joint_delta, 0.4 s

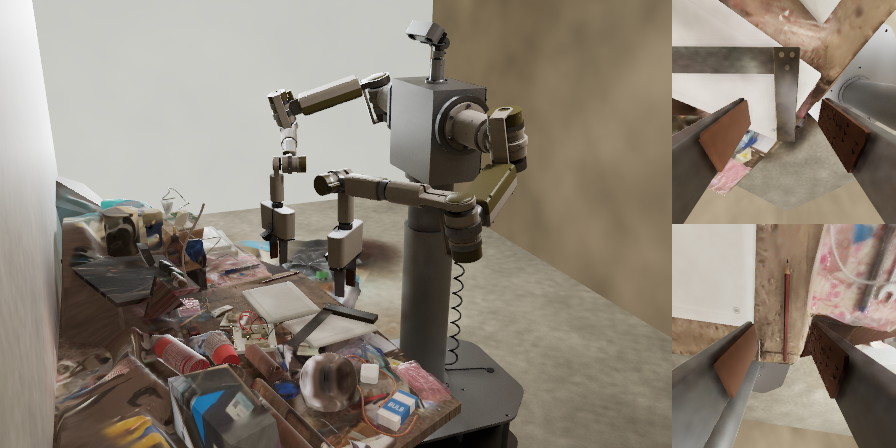R joints -19 74 -89 -109 -84 -122, 455 -126 84, 1 0 -100, 27 -96 0, 46. L joints 13 50 -105 102 -85 159, 374 242 132, 0 0 -100, -70 -71 0, 63. Camera 954 1734 893, -33 -88 -34, -94 35 0

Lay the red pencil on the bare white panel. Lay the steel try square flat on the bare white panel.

R486500508490505496499 L502508504501501496499
